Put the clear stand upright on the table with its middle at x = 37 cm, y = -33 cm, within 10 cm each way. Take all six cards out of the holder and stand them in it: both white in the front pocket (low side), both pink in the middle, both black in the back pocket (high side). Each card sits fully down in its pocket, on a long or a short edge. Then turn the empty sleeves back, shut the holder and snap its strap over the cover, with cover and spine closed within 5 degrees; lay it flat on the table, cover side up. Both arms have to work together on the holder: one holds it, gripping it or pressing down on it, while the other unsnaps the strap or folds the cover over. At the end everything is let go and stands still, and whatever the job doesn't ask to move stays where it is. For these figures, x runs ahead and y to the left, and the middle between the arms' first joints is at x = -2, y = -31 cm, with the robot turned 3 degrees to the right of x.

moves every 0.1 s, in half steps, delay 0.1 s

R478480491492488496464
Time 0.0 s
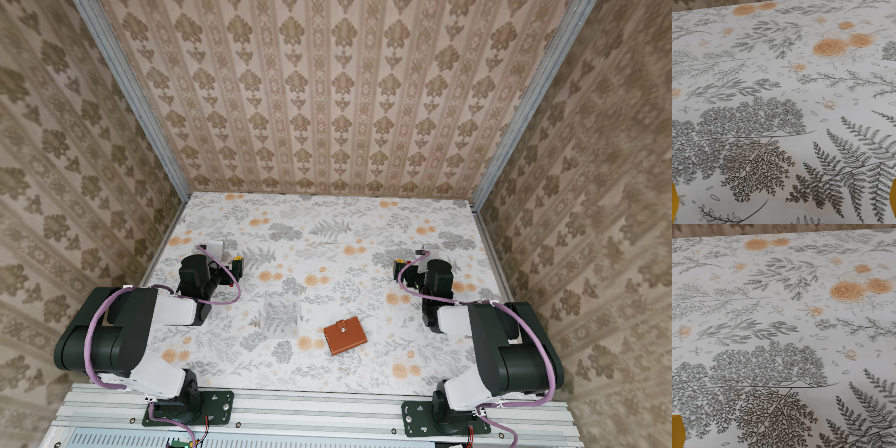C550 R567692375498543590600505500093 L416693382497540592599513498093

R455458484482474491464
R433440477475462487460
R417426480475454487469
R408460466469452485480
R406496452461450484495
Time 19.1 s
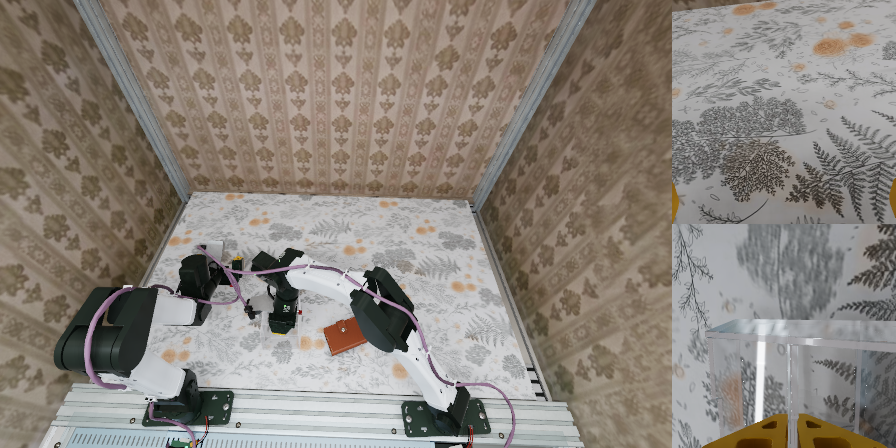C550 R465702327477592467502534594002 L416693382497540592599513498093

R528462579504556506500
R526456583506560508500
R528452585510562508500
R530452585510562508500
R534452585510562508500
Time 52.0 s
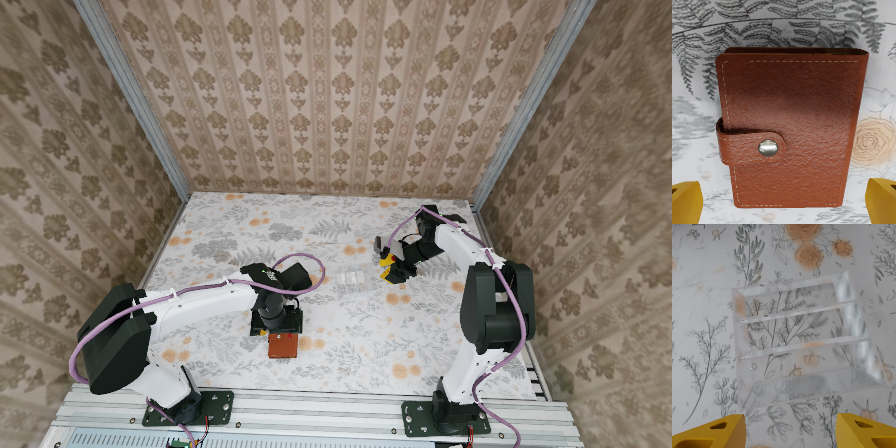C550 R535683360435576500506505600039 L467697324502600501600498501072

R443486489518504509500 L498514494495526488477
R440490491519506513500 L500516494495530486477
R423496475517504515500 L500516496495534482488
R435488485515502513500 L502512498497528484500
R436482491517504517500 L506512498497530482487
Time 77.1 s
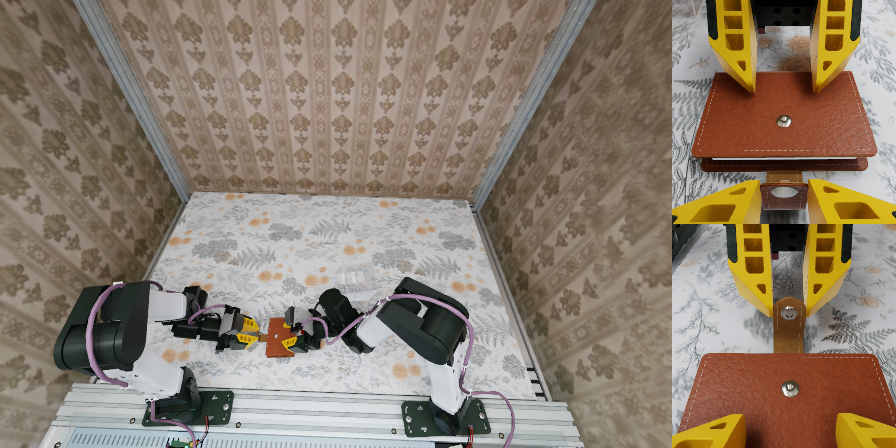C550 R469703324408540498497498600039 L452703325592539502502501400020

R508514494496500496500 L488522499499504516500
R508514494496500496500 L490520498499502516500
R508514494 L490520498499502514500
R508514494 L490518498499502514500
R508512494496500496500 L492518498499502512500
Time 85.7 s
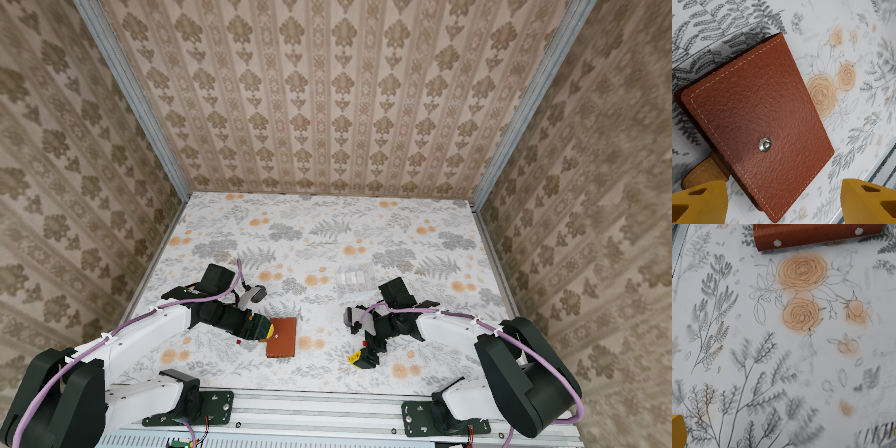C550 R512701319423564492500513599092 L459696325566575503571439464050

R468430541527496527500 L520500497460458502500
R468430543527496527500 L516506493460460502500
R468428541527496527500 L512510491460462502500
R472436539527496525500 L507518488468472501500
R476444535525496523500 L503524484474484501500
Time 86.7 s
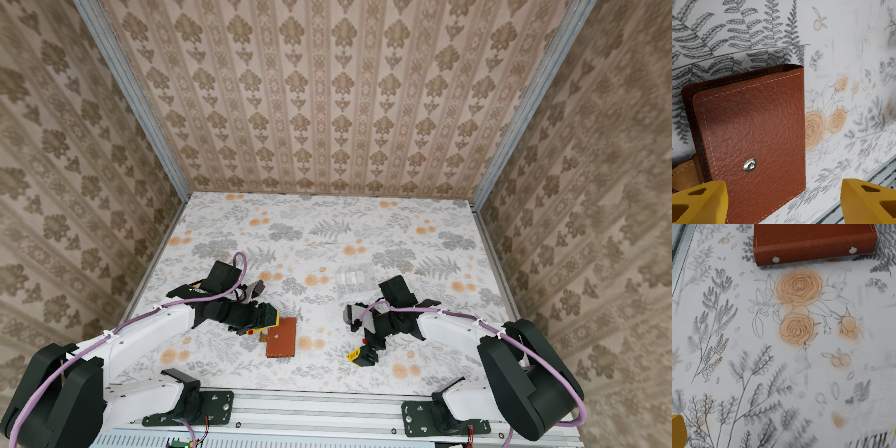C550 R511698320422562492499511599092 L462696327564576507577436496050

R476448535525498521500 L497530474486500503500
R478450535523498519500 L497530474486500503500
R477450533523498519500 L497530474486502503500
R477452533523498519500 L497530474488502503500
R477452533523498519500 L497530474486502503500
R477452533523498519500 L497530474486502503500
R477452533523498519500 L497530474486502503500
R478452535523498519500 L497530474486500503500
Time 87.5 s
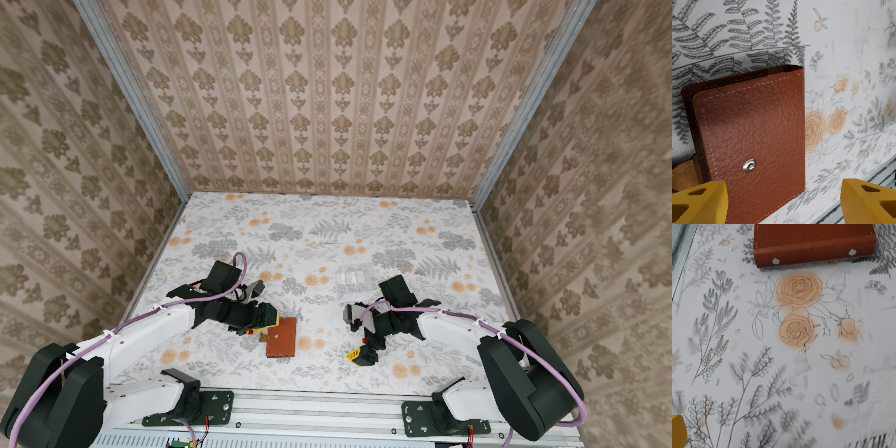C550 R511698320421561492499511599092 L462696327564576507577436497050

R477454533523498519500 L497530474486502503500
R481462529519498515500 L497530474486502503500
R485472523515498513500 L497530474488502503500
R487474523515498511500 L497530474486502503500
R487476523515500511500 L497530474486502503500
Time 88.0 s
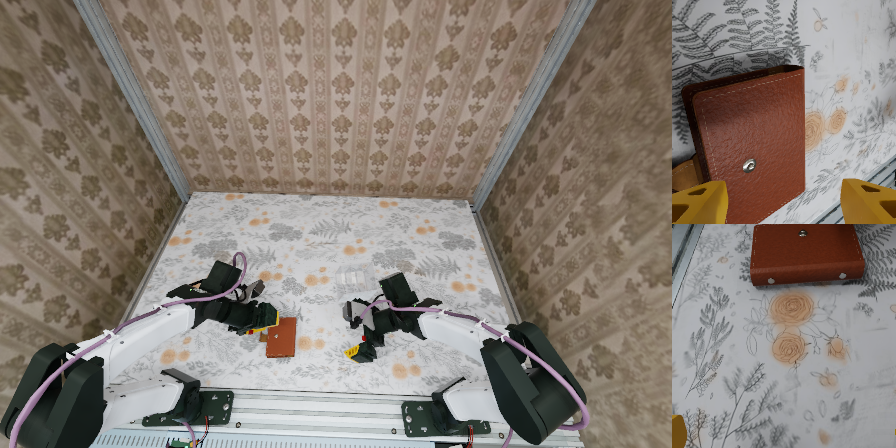C550 R510695321419558494498507600092 L462696327564576507577436497050

R487476523514500509500 L497530474486502503500
R489476521514500509500 L497530474486502503500
R489478521514500509500 L497530474486502503500
R489478521514500509500 L497530474486502503500
R489478521512500509500 L497530474486502503500
R489478519512500509500 L497530474486502503500
R489478519512500509500 L497530474486502503500
R489478519512500509500 L497530474486502503500
R489478519512500509500 L497530474486502503500
R489478519512500509500 L497530474488502503500
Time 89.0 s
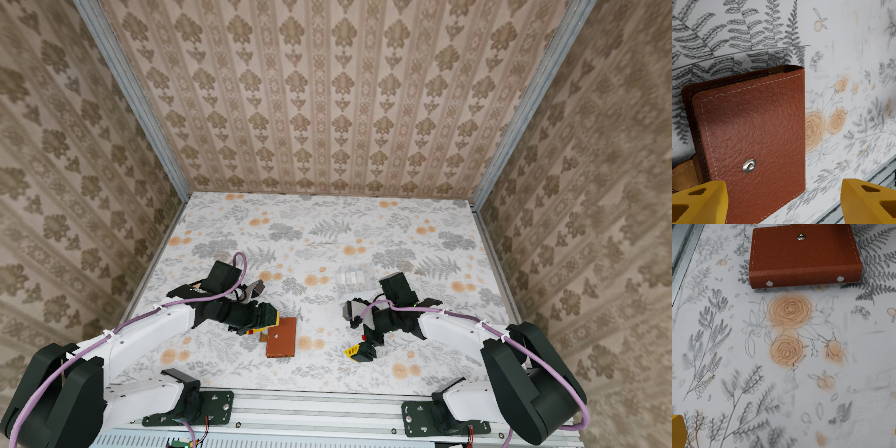C550 R509694322418558495498506600092 L462696327564576507577436497050

R491480516512500507500 L497530474488502503500
R493486514508500506500 L497530474486502503500
R494490510 L497530474486502503500
R496494506 L497530474486502503500
R498496506 L497530474488502503500
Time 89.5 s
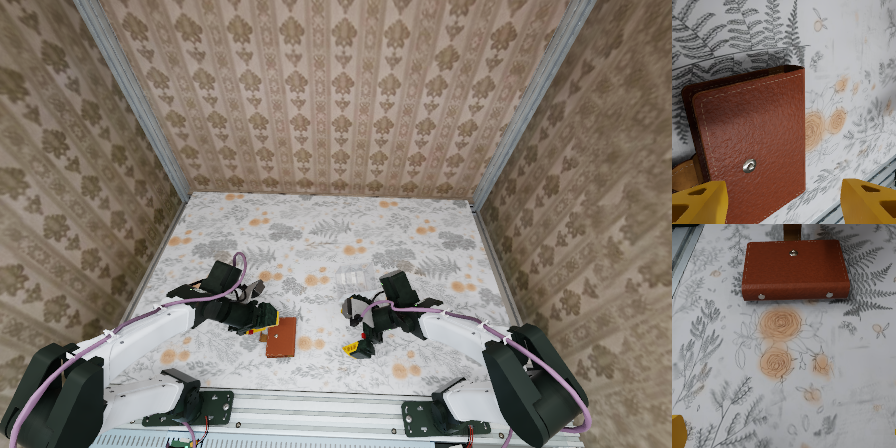C550 R508692323417555497497501600092 L462696327564576507577436497050

R498498504 L497530474486502503500
R498498504 L497530474486502503500
R498498504 L497530474486502503500
R498498504 L497530474486502503500
R498498504 L497530474486502503500
R498498504 L497530474486502503500
L497530474486502503500
L497530474486502503500
L497530474486502503500
L497530474486502503500
L497530474486502503500
L497530474488502503500
L497530474486502503500
L497530474486502503500
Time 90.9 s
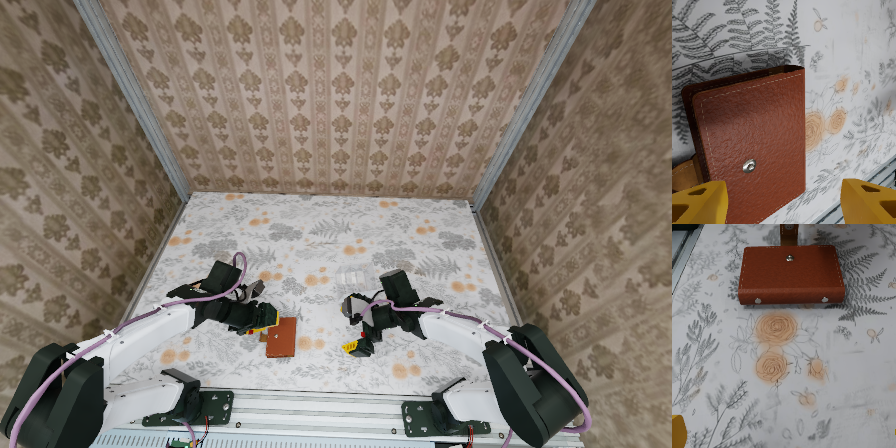C550 R508692324416555498497501600092 L462696327564576507577436497050

L497530474486502503500
L497530474486502503500
L497530474488502503500
L497530474486502503500
L497530474486502503500
L497530474486502503500
L497530474486502503500
L497530474486502503500
L497530474486502503500
L497530474486502503500
L497530474488502503500
L497530474486502503500
L497530474486502503500
L497530474486502503500
L497530474488502503500
L497530474486502503500
L487526473487500515500
L479520471487500529500
L469524473488500537500
L461528472486500541500
L461528476487498533500
L469522479491500522500
L475520483493500516500
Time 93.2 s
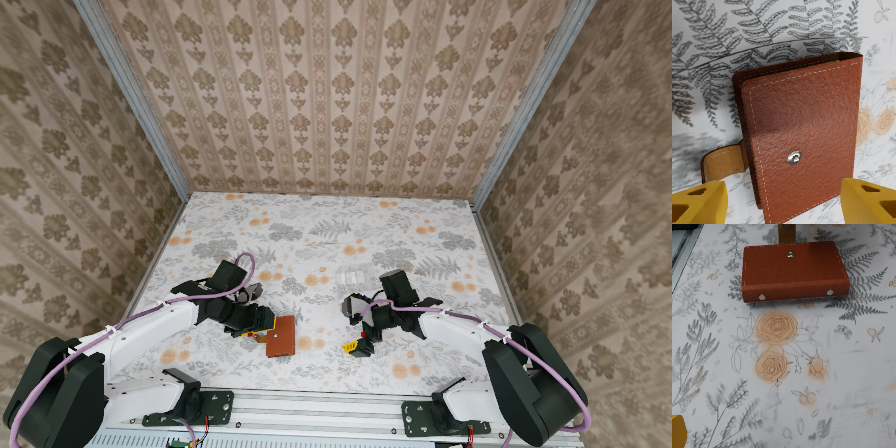C550 R508692324416555497497501600092 L456700326548588505588452500050

L483516485493502512500
L489516486494504506500
L492516490
L492516492
L492518490
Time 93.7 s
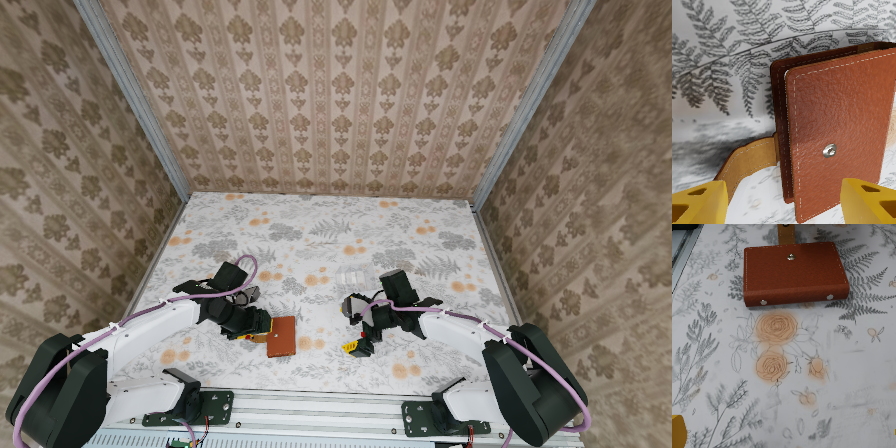C550 R508692324416555497497501600092 L453702325543590503590457501050

L494516490
L498512490
L502508492
L502508492
L502508492
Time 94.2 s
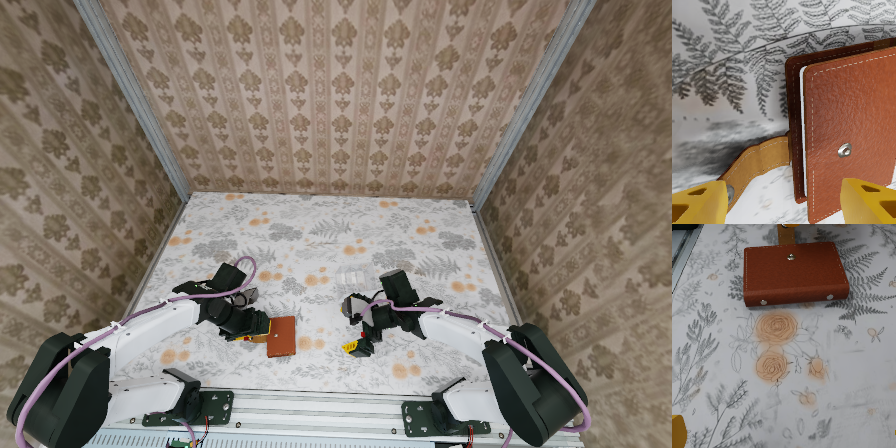C550 R508692324416555497497501600092 L452703324542591502591458501050

L502508492
L502508492
L502508492
L502506494
L504502498
L506498502
L506498502
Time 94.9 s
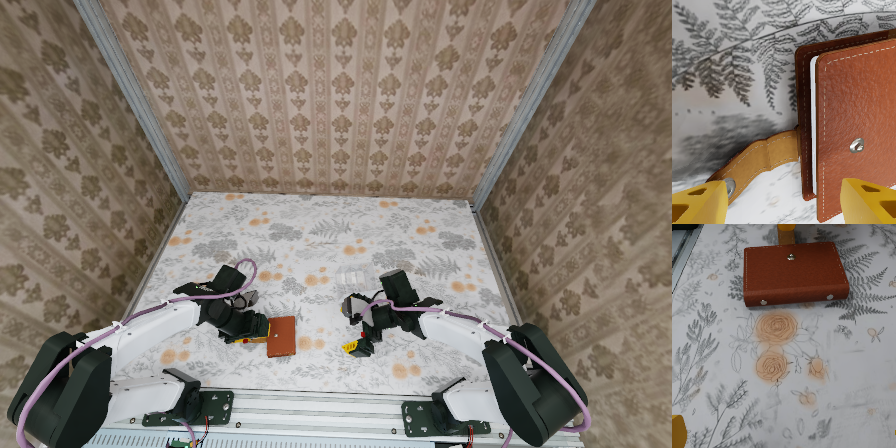C550 R508692324416555497497501600092 L452704323541591500591459500050

L506498502
L506498502
L506498502
L506498502
L506498502
L506498502
L504496500
L504496500
L504498500
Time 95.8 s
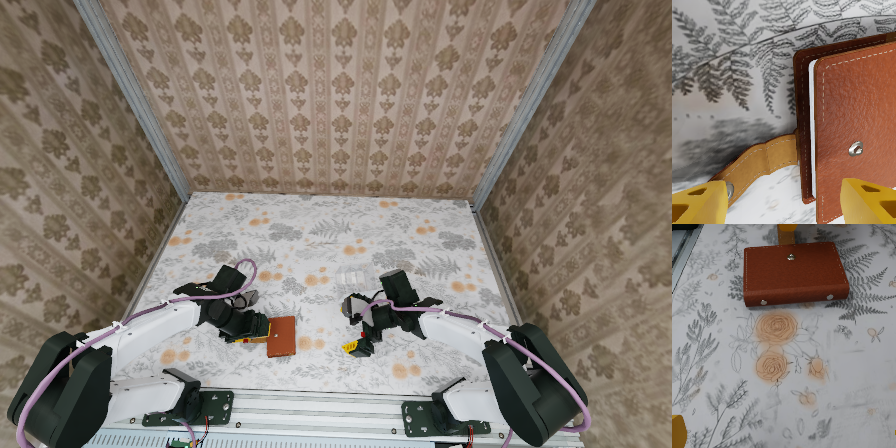C550 R508692324416555497497501600092 L452704323541591501591459500050

L516484499499500480500
L530470499500500464500
L534470498500500462500
L538470500502502466500
L538472502505504472500
L534476502505502474500
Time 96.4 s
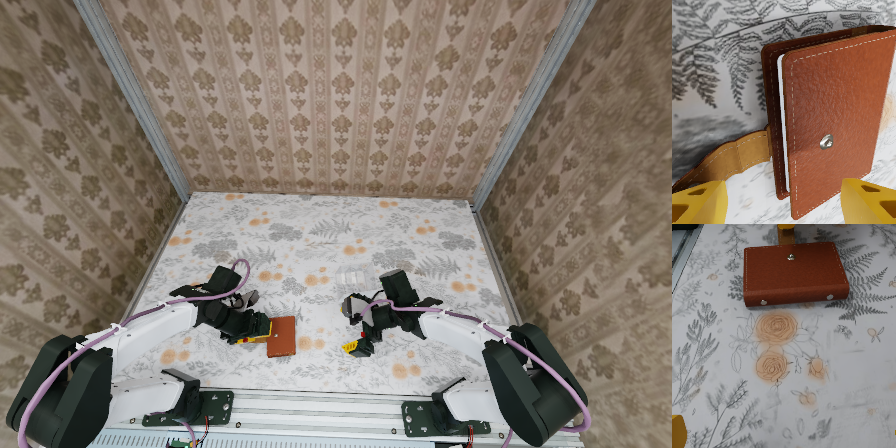C550 R508692324416555497497501600092 L455703323555584500584445502050

L532478503505500476500
L526480503503500480500
L520480505503500484500
L516480505503498488500
L512484501502498492500
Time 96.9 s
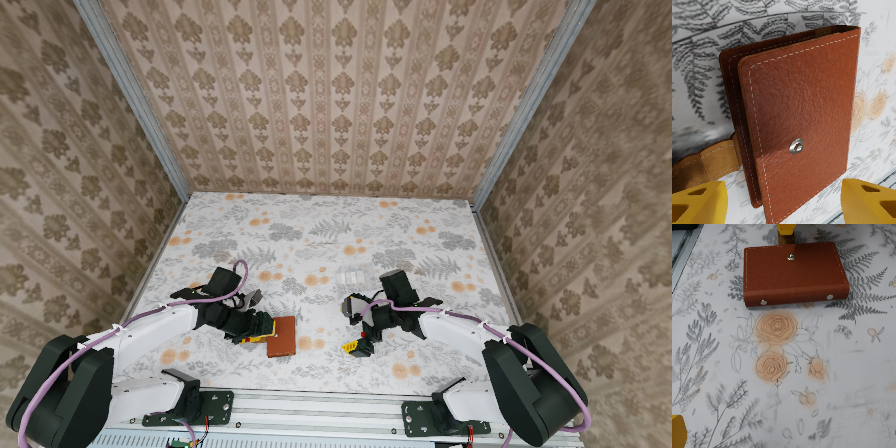C550 R508692324416555497497501600092 L458702323561579500579439500050

L510486500502498492500
L510484502502498492500
L510484502502498492500
L510484502502500492500
L510484502502500494500
L510484502502500494500
L510484502502498494500
L508484502502498494500
L508484502502498494500
L508484504502498494500
L508484502502498494500
L508484502502498494500
L508484502502498494500
L508484502502498494500
L508484502502498494500
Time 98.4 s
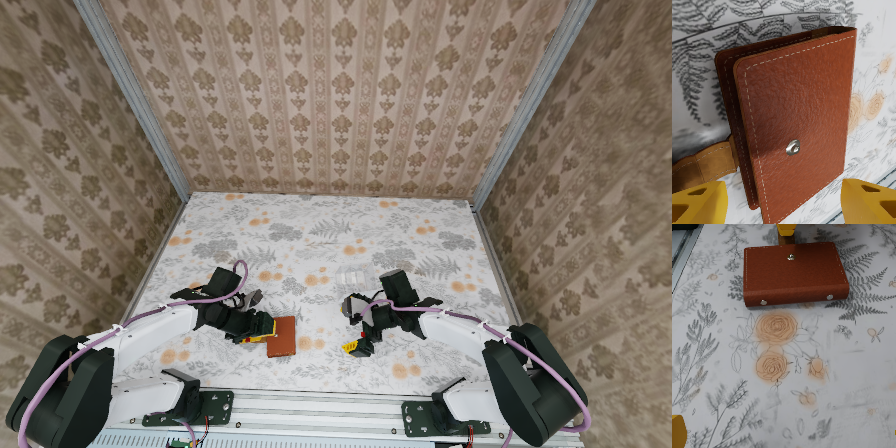C550 R508692324416555497497501600092 L458702323561579500579439500050

L508486502502500494500
L506490502
L504494502
L504496502
L504496502
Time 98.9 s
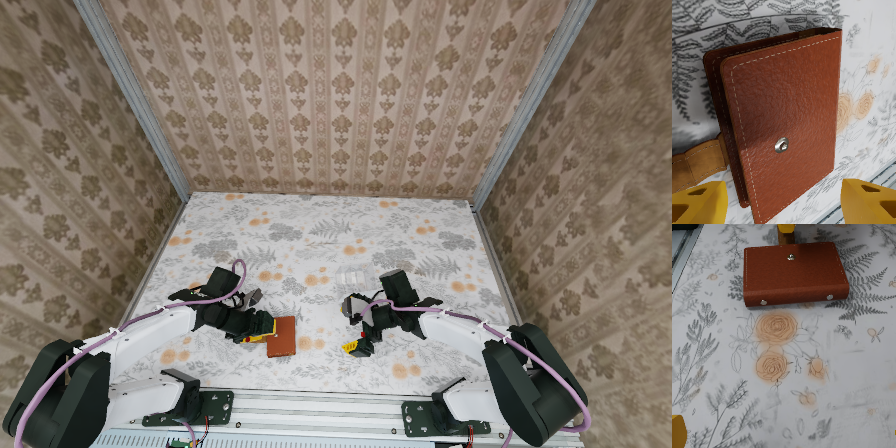C550 R508692324416555497497501600092 L459700323563578501578437500050

L504496502
L502496502
L502496502
L502496502
L504496502
L502496502
L502496502
L502496502
L502496502
L502496502
L502496502
L502496504
L502496504
L506506504500496500500
L508514504500492500500
L510518504500490500500
L508524502500490502500
L508522506502490502500
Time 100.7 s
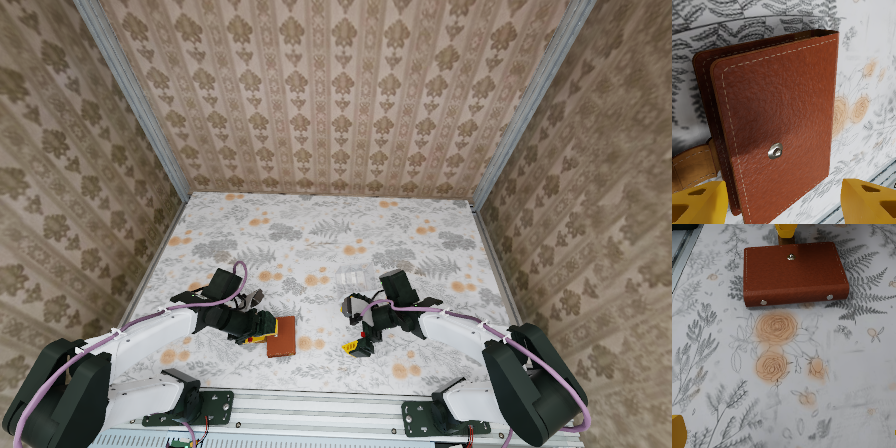C550 R508692324416555497497501600092 L461701323564577502577436503050

L506518508502490504500
L506516510502492504500
L508514510502494506500
L506514510504494506500
L500516508502496508500
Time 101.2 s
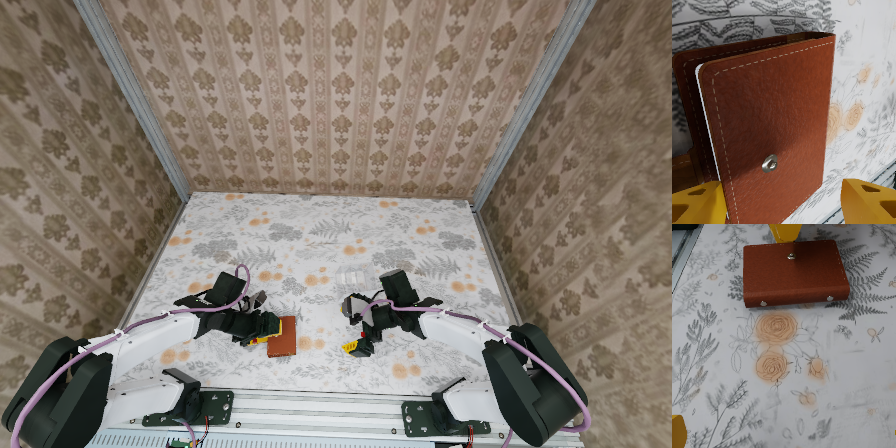C550 R508692324416555497497501600092 L463702323566575504575434505050

L494518508502494508500
L492518506502496508500
L492518504500496508500
L492518504500498508500
L492518504500498508500
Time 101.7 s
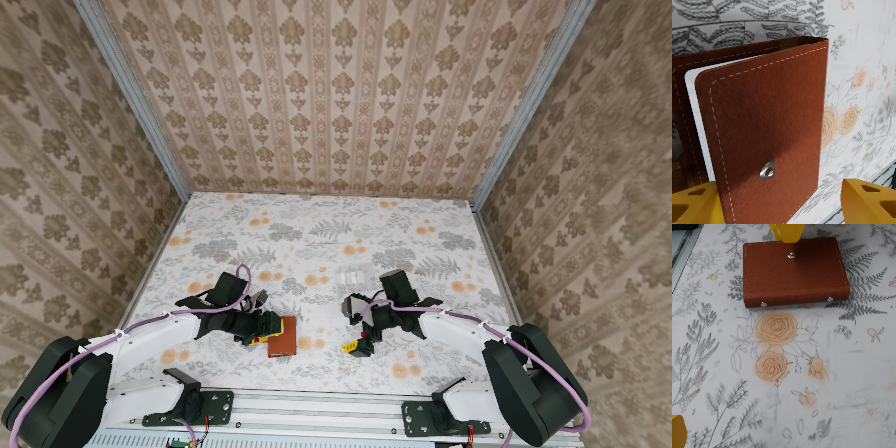C550 R508692324416555497497501600092 L464702324566575505575434505050

L492518504500498508500
L492518504500496508500
L492518504500496508500
L492516502500498508500
L494516502500498508500
L494514500500498506500
L494514500500498506500
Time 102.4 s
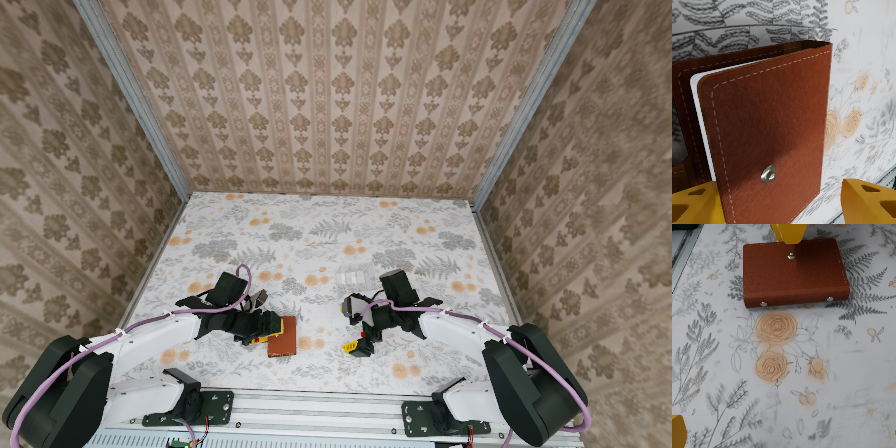C550 R508692324416555497497501600092 L464702324565576505576435505050

L494514500500498506500
L494514500500498506500
L494514500500498506500
L494514500500498506500
L494514500500498506500
L494512500
L496508500
L498504500
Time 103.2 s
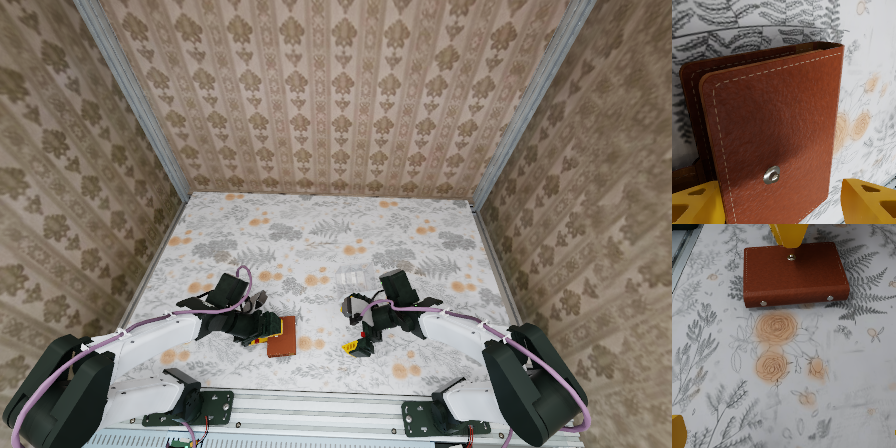C550 R508692324416555497497501600092 L463704324564577506577436506050

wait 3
L500496500
L500488500
L500482500
L500476500
L500476500
L502474504
L504476506
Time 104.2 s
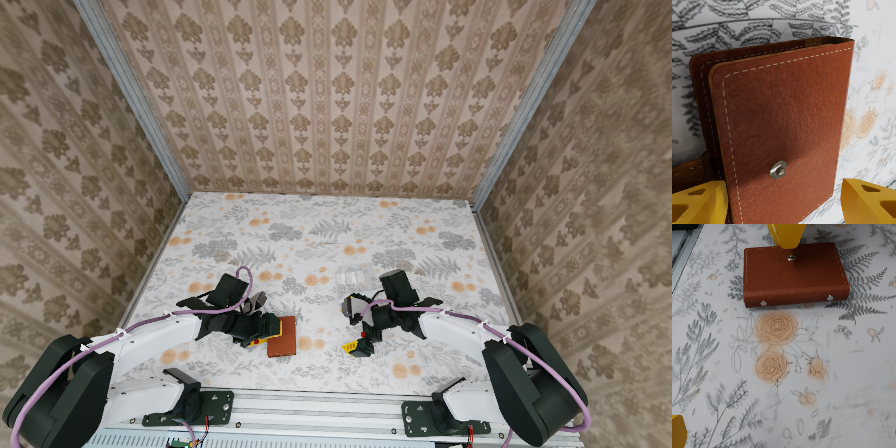C550 R508692324416555497497501600092 L463704323563578505578437507050

L504476508
L504476508
L504476508
L504478508
L502478508
L502478508
L502478508
L502478508
L502478508
L502480508
L502486504
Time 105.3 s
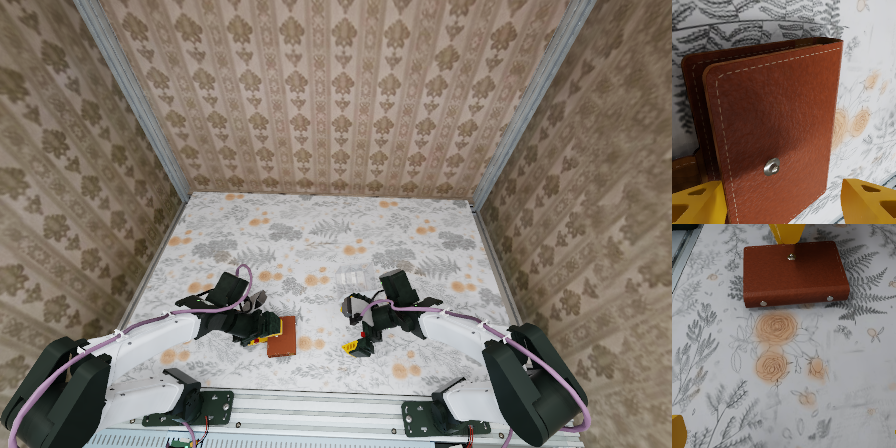C550 R508692324416555497497501600092 L463702324563578505577437506050

L500494502
hold
hold
hold
L512478501500500494500
L524458503502500490500
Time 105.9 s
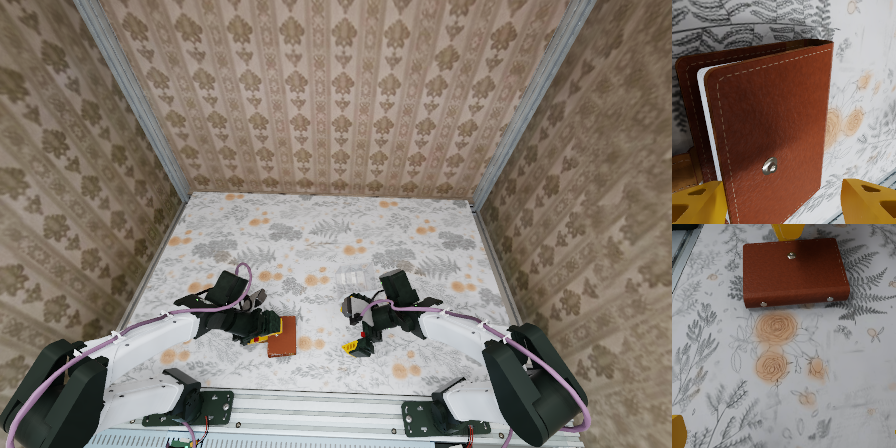C550 R508692324416555497497501600092 L463701324563578506577437506050

L548446504501500486500
L566444503501502482500
L580468502497500486500
L589486510498498490500
L571498515500494494500
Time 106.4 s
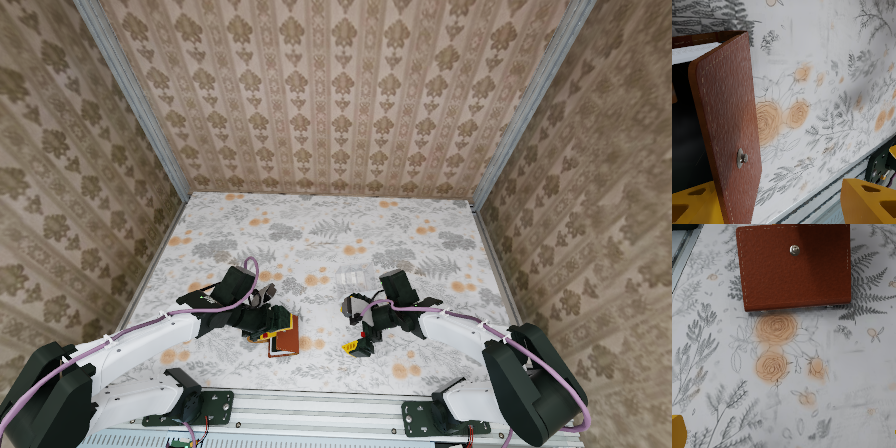C550 R508692324416555497497501600092 L473693323568573504573432503050

L567514525502492498500
L565520529504490502500
L557520527504494502500
L551524526506494502500
L543524524508494502500
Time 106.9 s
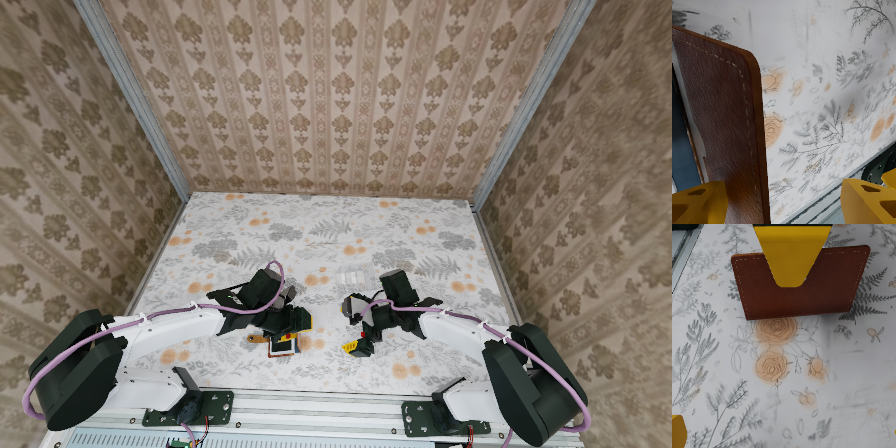C550 R508692324416555497497501600092 L485697324565576502575435506050

L539526520506496504500
L533528519506496504500
L525526519506496502500
L521526517506496500500
L519522515506496500500
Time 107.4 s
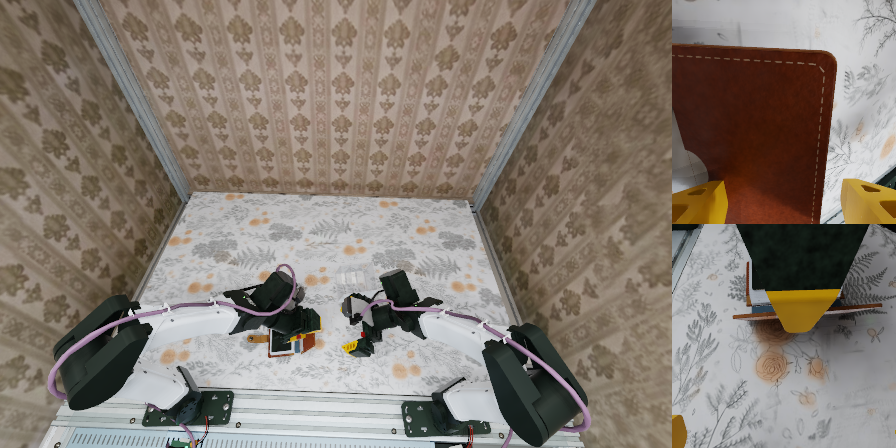C550 R508692324416555497497501600092 L489701325563578503578437506050

L517522513506498498500
L512524509
L510528510
L506528506
L502528502
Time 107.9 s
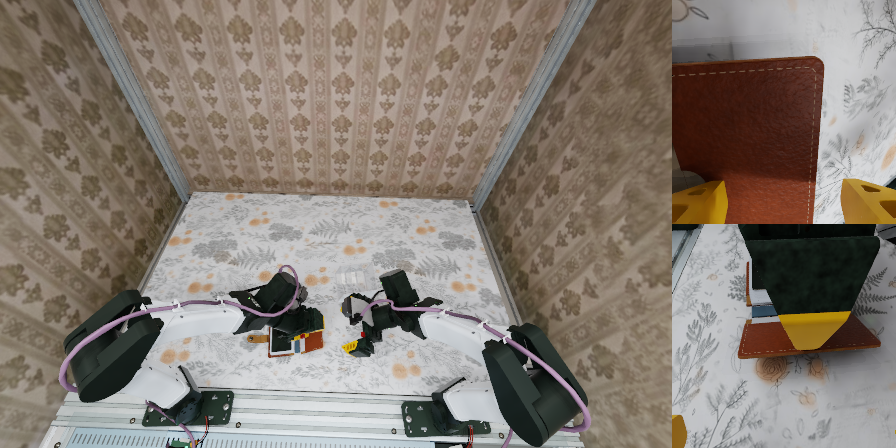C550 R508692324416555497497501600092 L491703326563577505577436505050

L500526500
L498526498
L496526496
L494528496
L494526496
